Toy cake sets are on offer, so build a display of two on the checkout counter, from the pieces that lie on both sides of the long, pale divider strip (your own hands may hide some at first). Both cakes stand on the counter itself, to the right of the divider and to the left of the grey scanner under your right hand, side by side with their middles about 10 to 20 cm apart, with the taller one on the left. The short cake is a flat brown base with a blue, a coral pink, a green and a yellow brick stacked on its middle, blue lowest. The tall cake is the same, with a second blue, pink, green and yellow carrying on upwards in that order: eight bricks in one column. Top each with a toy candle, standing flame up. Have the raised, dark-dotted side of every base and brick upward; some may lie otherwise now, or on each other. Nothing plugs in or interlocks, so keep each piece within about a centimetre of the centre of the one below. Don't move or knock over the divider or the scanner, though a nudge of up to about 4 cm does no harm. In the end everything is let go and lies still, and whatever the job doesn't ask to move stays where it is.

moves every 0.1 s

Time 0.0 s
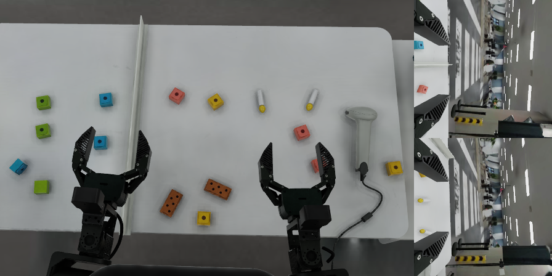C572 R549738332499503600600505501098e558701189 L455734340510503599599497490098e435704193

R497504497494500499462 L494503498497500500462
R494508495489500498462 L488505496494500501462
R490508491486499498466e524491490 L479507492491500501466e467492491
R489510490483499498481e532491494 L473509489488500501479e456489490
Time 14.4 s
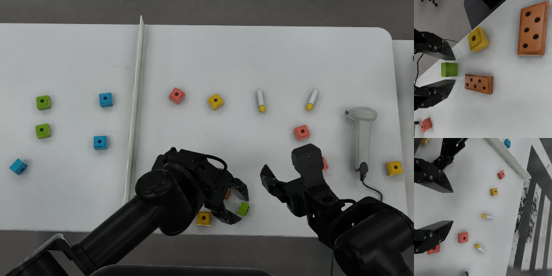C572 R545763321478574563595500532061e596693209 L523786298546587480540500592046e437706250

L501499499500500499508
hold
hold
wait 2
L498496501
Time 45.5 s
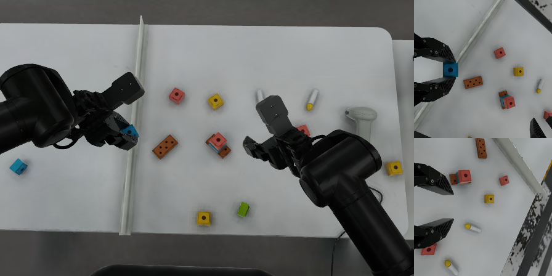C572 R536770342475583551586495551052e588696240 L458765340527594518553501415031e393656280

R535504501506507504500 L531513495500489499490
R533504501506507505500 L521516496500491499490e512523500
R534505500506507505500 L512516497499494499490e509520498
R534506500506507505500 L507515498499494500490
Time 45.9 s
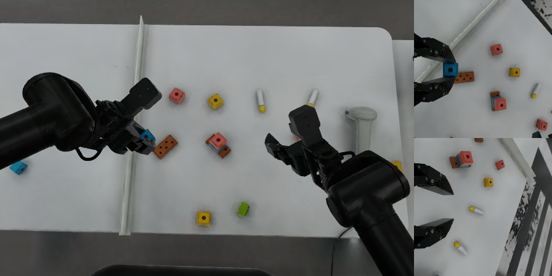C572 R549771343475575562591496542052e593695230 L466771339526594522563501422031e398664280

R532506499505506505500 L506513498500495500490
R522505498503504503500 L503508498
R518504499503503502500 L501506498499498499490
R516502501503503503500 L502505500500498499490
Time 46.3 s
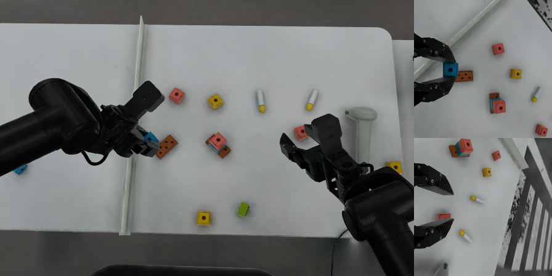C572 R558772343475570567593497537052e595694223 L467774339525594523566500425031e400666280

R518504500502503502500 L502506499500498500490
R514502500502502502500 L502505499
R509501500502502502500 L501503499500499500490
R508501500 L501502500
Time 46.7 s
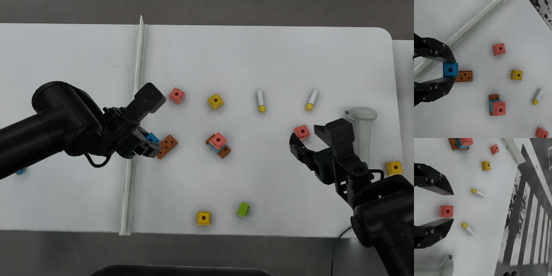C572 R563773343476567570594498534052e596694221 L467776339525594523568500426031e401668280

R507501500501501501500 L501503499500499500490
R507501500502501502500 L501503499500498500490
R508502500 L501503499
R508502499501502501500 L502503500
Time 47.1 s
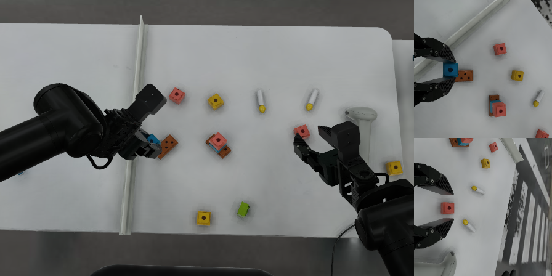C572 R566773344476565572595499532052e596694220 L468777339524594524569500428031e401668280

R505500501 L501502500
R502501500
hold
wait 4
R499504502 L505503500
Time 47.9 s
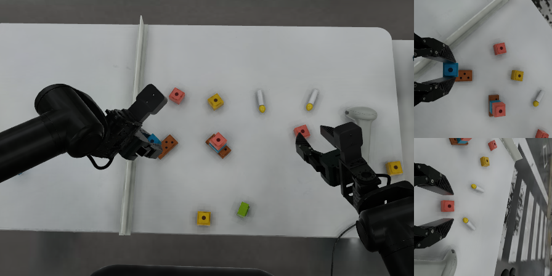C572 R567774344476565573595500531052e596694220 L468778339524594524569500428031e402669280

R498508504 L511505502
R495514508 L515508502
R493517511 L514510502500499499490
R493517511 L509511501
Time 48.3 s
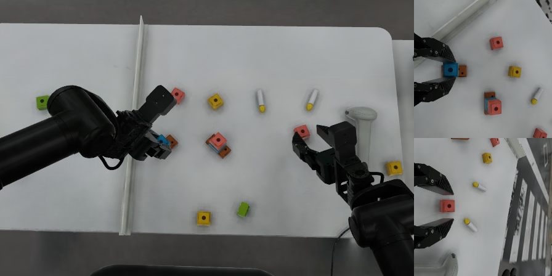C572 R565780347477565573595500531052e592696223 L474781339525594524569500428031e406671281

R495515510 L505511501
R496512509 L503509501
R496510508 L502508499
R497507506 L500504499
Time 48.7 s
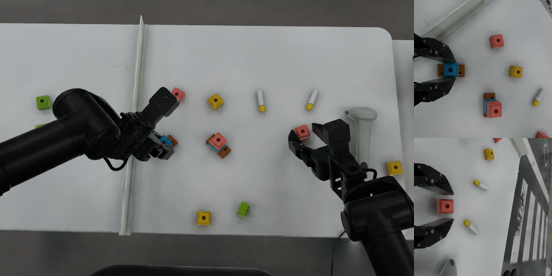C572 R564785350477565573595500531052e589698227 L475784340525594524570500428031e408673281

R498505504 L500502499
R498502503500499501467 L501500499500500500521
R498499502501499501467 L501500499500500501521
R500498502501500500475 L501500499500500500518
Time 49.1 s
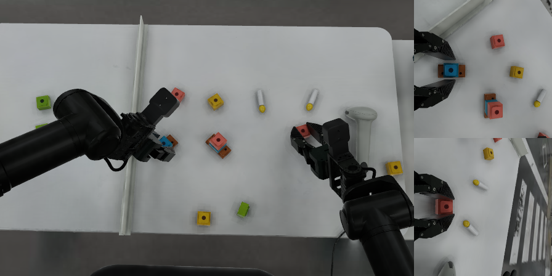C572 R564785351476564573595500532031e588699228 L475784340525594524570500428046e408673281

R500500500500500500489 L501500499499501500508
R499501499500500500489
R499501499500500500489
hold
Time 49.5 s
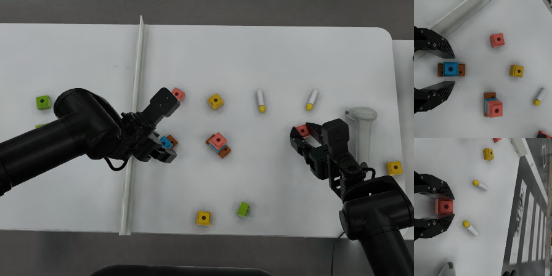C572 R564786350476564573595500531031e588699228 L475784340525594523569500428051e408673282

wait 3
R501495499 L499495499
R501489498 L499489498
R501480497500499500490 L496480498501498500500
R500474496 L494474499501496500500
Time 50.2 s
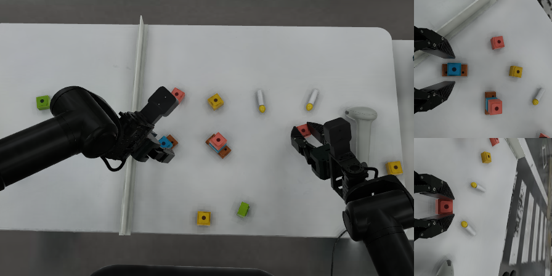C572 R563780349475564573595500532031e591697226 L473779338523594524571501429051e405671281

R495471495500497499490 L490470499500492500505
R490470493500495499490 L486468501501489500505
R480475494500495500490 L477476503502488500500
R473483494500495500490 L471485503501489500500
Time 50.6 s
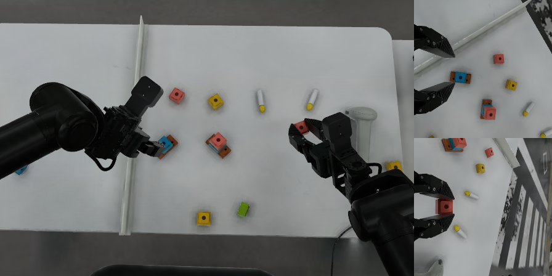C572 R558770347472564571593499537031e595695223 L465769339518594528581502441055e398668278

R467490492499495500490 L467493502501488500500
R466494492499495500490 L467494504501488500500e483503481
R464495493500495501490 L466498502501488500500e484504481
R464496494500495500490 L467499502501487499500
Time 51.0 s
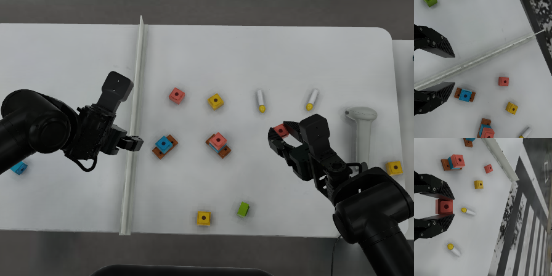C572 R545768344467565568590500543031e593696224 L451767341513594533590503456055e391668271

R465498494500494500490 L466500501502488499500
R464497495501494501490 L466499502502488500500
R465498494500495500490 L466500501502488500500
R464498493500495500490 L466499503502488499500
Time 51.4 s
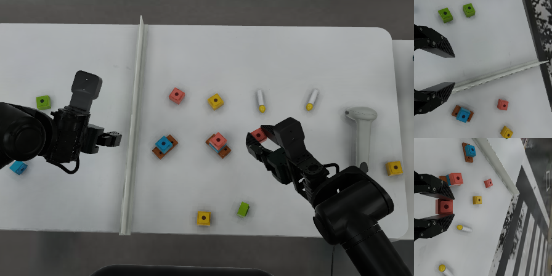C572 R531768342462565566587500550031e590698226 L437767343507593537596504472055e385667265

R464497494501495501490 L465500502502488500500
R465498494500495500490 L465500503503488500500
R464498493500495500490 L465501502502488499500
R464496495501495501490 L464500501502488499500
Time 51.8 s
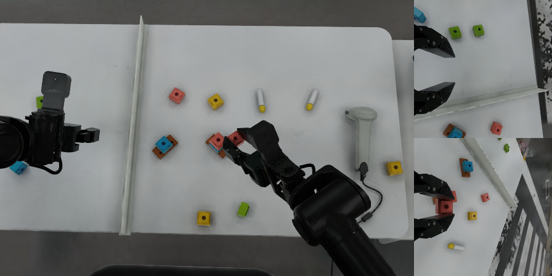C572 R517768339458565563583500556031e585700228 L424767344501591541599504489055e380666260

R465499493500495501490 L463500503503488500500
R466499494500495500490 L463501502503487500500e493501484
R466499494500495500490 L465504501503488499500e494503485
R465499494500495500490 L464506501503488498500
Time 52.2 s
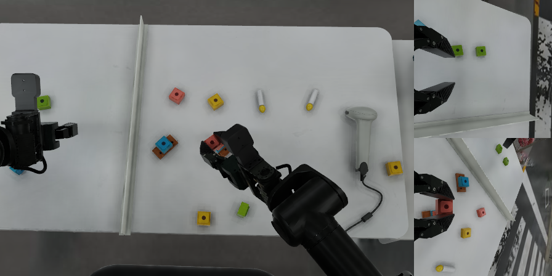C572 R503768337453565560579500561031e580702231 L409768346495589545600503506055e377666254

R466501494500495500490 L468507501503489499500
R468501494501495500490 L475507501503491500500
R480500496501497500490 L486505500501495499500
R483501497500497501490 L489504499501497499500
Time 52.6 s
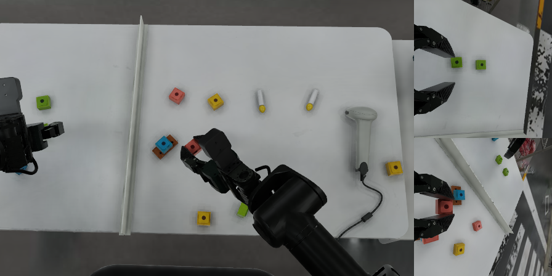C572 R492769335450565558576500566031e576703233 L401770347491588547599501516055e376666252

R483502499 L489503501502497500500
R482501498500497500490 L490505500501497500500
R485500498 L492504500500497500500
R492500499 L495502500
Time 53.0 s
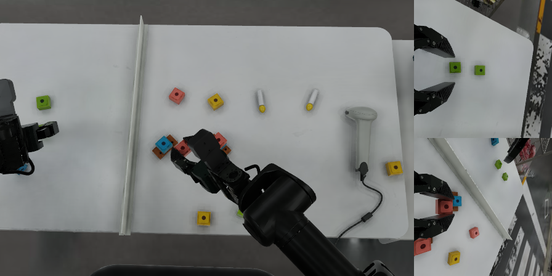C572 R486769334448564556574500568031e573704235 L398772347489587547598501520055e376666251

R493501499 L497502501501498499500
R494502500501499500490 L497502501
R492502499 L497503500
R493502499500498500490 L496502500501498500500
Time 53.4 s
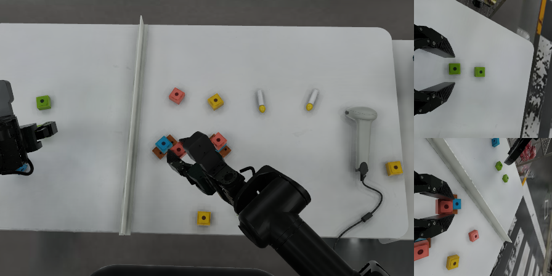C572 R483771333448564556573500568031e571704235 L396773348489587548598500522055e376667251

R492500499 L496502501
R494499501 L498502500
R496499500
hold
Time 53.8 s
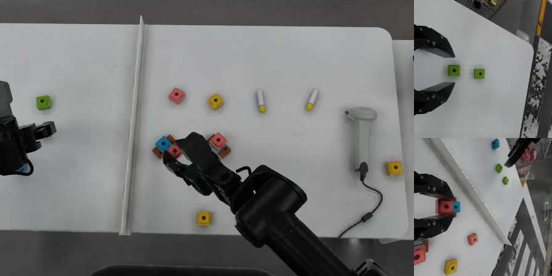C572 R482771333447564555572500569031e570705236 L395773348488587548597501523055e376667251

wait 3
R495501505 L500494501
R491503509 L500487501
R486504512 L498491504
R485506514 L497499507
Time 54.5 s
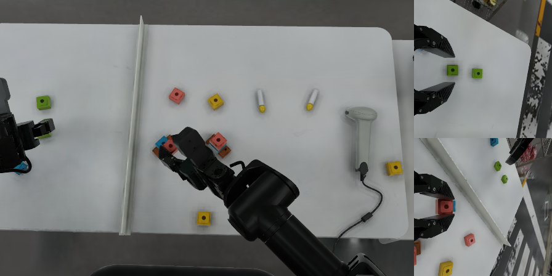C572 R478773337447564556572500569031e567705240 L395771349488587549597500523055e376666251

R486507512 L499516505
R489508510e492496517 L500527503
R492509507e496496516 L500530499
R495509506 L498527500
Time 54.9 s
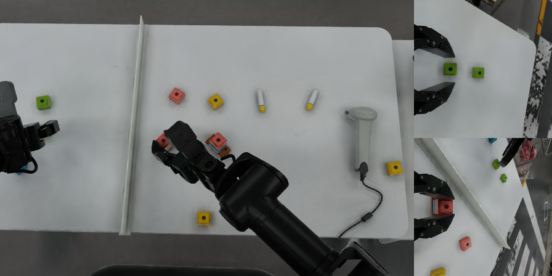C572 R474776341447564556572500569031e563704245 L396780351489586549597500523055e380671254

R497508503 L497521502
R497505501 L498517502
R499503500 L498512501
Re505497507 L499509501
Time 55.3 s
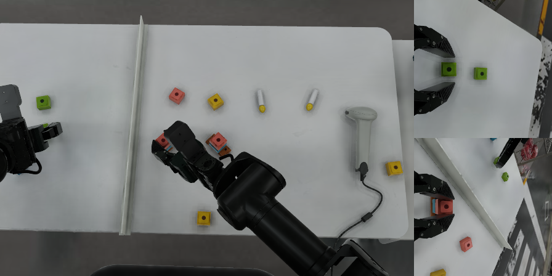C572 R473778341447564556572500569031e562703246 L395786352488587549597500523055e383674256

R499500499500499500522e505497507 L498505501500500500464
R502500501500499499522 L499502500500500499464
R501500501500500500518 L499500500500500500471
R500500500500500500508 L499500499500500500488
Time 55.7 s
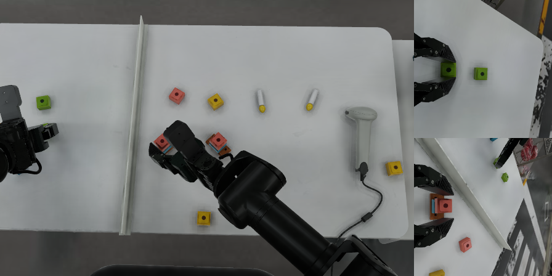C572 R473777342447564555572500569050e563703248 L395787352489587549597499523031e384675256

L499500499500500500488
L499500499500500500488
hold
hold
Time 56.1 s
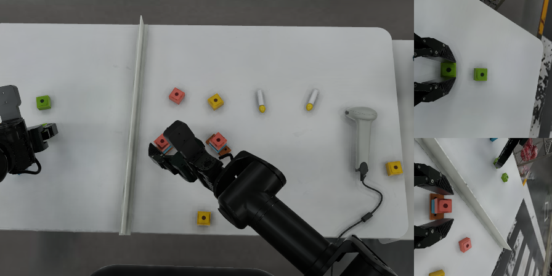C572 R473777342447564555572500569052e563703247 L395787352489587549597500523031e384675256

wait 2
R502496498 L502495499
R504492496 L504490499
R508485493 L510486498499501500490
R511479491 L517483497499503500490
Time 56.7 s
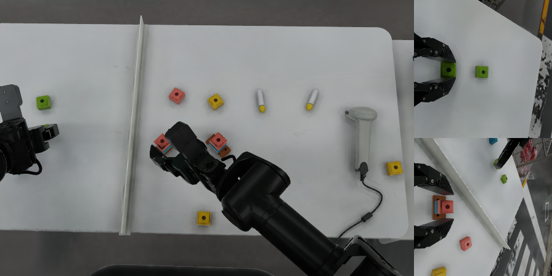C572 R475773339447564555572500570052e566702246 L397783350489587548598500522031e382673255

R518483502499502500500 L525481498499509500490
R524490513499503499500e515493507 L530483497498513500490
R528497522499503498500e513492512 L532485497498514500490
R528498527500503498500 L533488497499514500490
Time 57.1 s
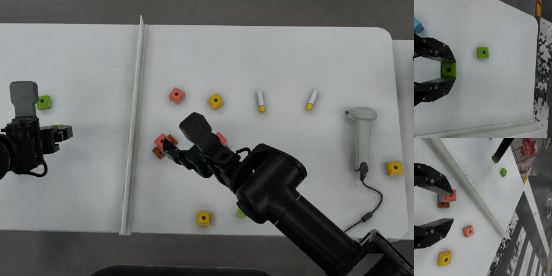C572 R484770343450566556574500567052e572700248 L410777348498588547600500504031e380670255

R527500526499503499500 L532489497499514500490e500500501
R528502526499503499500 L533490496499515500490
R528502527499503499500 L535490498499514499490
R527501527499503499500 L536491497499514499490
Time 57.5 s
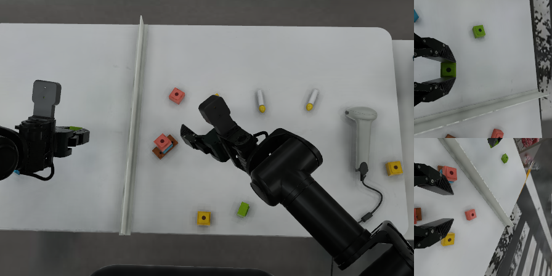C572 R495772352453568556577501564052e574698252 L422774345507589544599500483031e381669257

R527501527500503499500 L535492498500515499490
R526501527500503499500 L535493497500515499490
R521501520499503499500 L535493496500514500490
R515499516 L536493496501514500490
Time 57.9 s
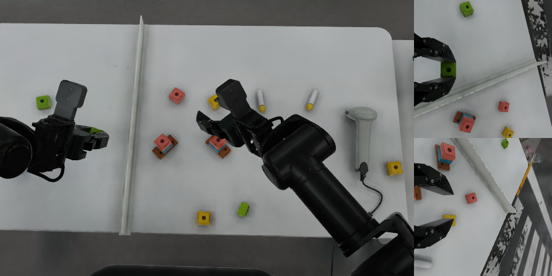C572 R504773360456570557579501561052e575696256 L436771343517589542593500463031e382669260

R510499511500501499500 L536493497501515499490
R510500511 L535494496501515499490
R509499510500501500500 L535494497502514499490
R508499509 L534495496501513499490
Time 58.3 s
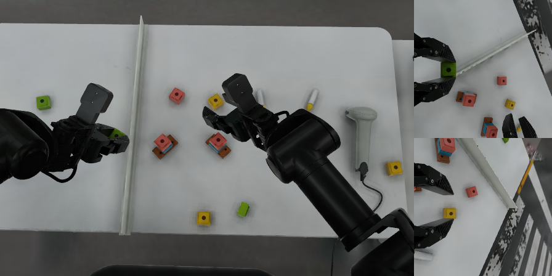C572 R508773364457570557580500560052e575695257 L450769341527588538583499445031e384670262

R505498507 L522496497501508499490
R504499506500501500500 L517496499501507499490e504505501
R503499505 L517498499501508500490e505506501
R502498504 L519497499501506499490
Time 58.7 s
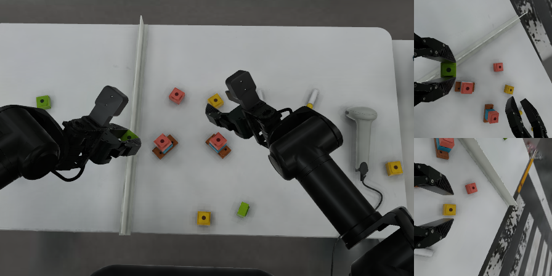C572 R510773365458570557580500559052e575694258 L457768339531588536577499436031e386671264

R502498504 L515497499501505499490
R502499503 L509498499501504500490
R502499503 L509498499501503500490
R501498503 L509498500501503500490
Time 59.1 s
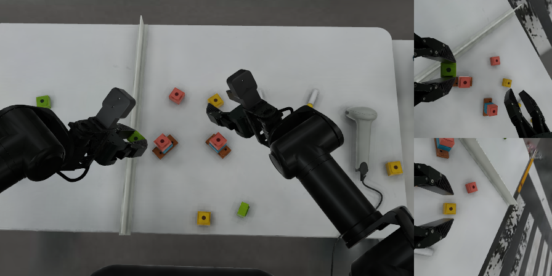C572 R510773365458571557581501559052e575694259 L461768339534587536573500432031e387671264

R502498504 L509499500501504499490
R502498504501501500500 L509499500501504499490
R502499504 L508499500501503500490
R501499503 L507498500
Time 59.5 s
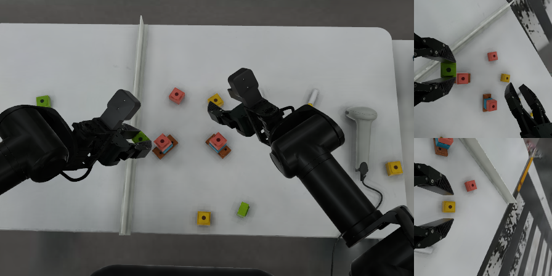C572 R511773366458570558581500559052e575694259 L464767338536587535570500429031e388672265

L504498500
L502499501
hold
hold
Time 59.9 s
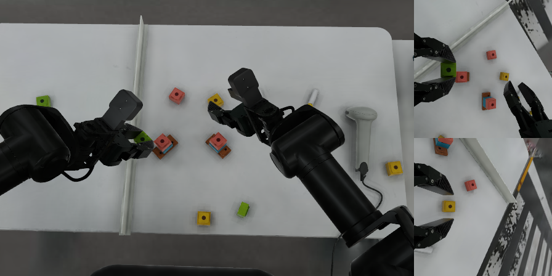C572 R511773367458570558581500559052e574694259 L465767338536586535570500428031e388672265

hold
hold
R498504502 L505502502
R497508503499501499500 L511503504
R495515505499502499500 L516505504
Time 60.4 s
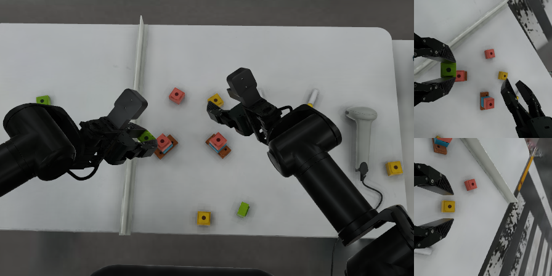C572 R510775368459571558582500558052e572694260 L468768339536586535570500428031e390673267

R494519507500503500500 L518507505
R495520506 L516509504
R495518506 L513510504
R496513506 L508510503
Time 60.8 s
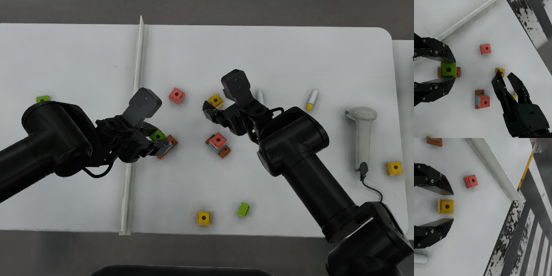C572 R508783371460570559583500556052e565694263 L474771341536586535570500428031e395676270

R497511505 L506510501
R499509504 L503509500
R498506502 L502507500
R499503501500501499467 L501504499
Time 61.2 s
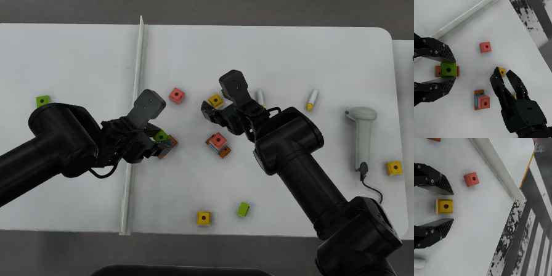C572 R507786372461571559583500556048e561694265 L475774341536586535570500429031e397677270

R499501500500501500467e502497504
R500500500500500500475e504497504
R504501501500499498489
R504500501500500499489
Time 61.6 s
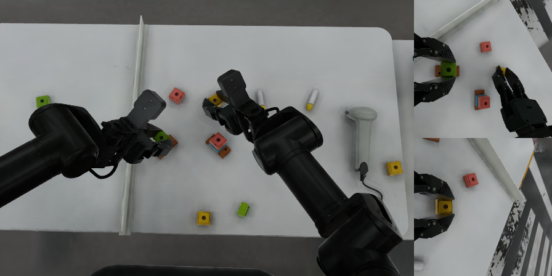C572 R507786372461571559583500556031e561693266 L475774341536586535570500429031e397678270

R502500500500500500489
L500500500500501500521
L500500500500501500521
L499500501500500500517
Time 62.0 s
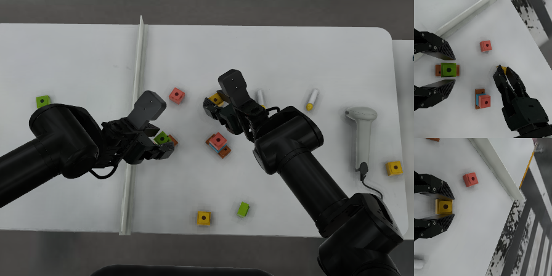C572 R507785372461571559583500555031e561693266 L476774341536586535569500428046e397678270

L499499501500500500508
hold
hold
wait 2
R501498499
